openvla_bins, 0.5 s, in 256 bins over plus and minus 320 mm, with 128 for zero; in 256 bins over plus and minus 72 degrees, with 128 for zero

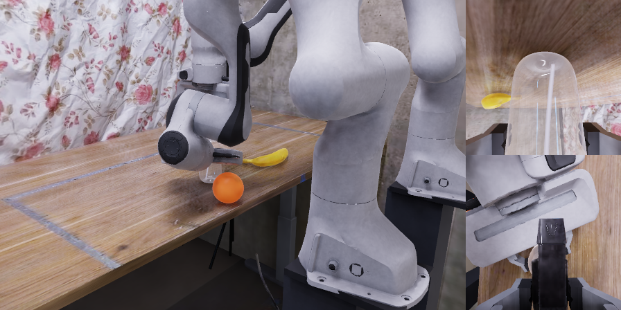R -61 -85 1152, 0 95 31, -81 -18 55, 29. L -63 5 1175, 22 8 97, -97 -7 22, 60. Camera 436, 0 -95 -31

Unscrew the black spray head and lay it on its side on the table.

128 121 126 128 109 122 62 128 128 128 128 128 128 171
